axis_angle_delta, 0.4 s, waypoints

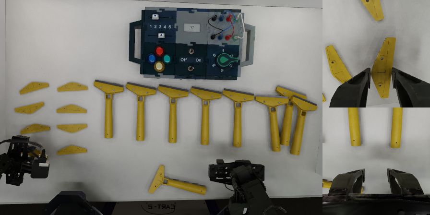R 192 -214 113, -1 0 -100, -2 -100 0, 44. L 205 442 48, 0 0 -100, -98 22 0, 29. Camera 431 -9 875, -8 1 -100, 0 -100 -1

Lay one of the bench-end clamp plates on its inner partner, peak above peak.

right position: 0.0 0.0 0.0; rotation: 0.39 -0.78 0.49 0.1; gripper: 4.4
left position: 0.1 -7.0 0.0; rotation: -0.02 -0.04 1.00 7.5; gripper: 1.9
